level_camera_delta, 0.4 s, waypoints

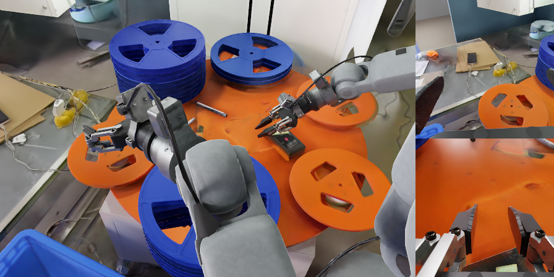R 159 754 763, -81 57 -13, -15 0 99, 36. L -190 420 477, -67 27 69, 72 -1 70, 100. Camera 808, 0 72 70, 100 1 0

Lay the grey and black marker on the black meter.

R446489483500500502502
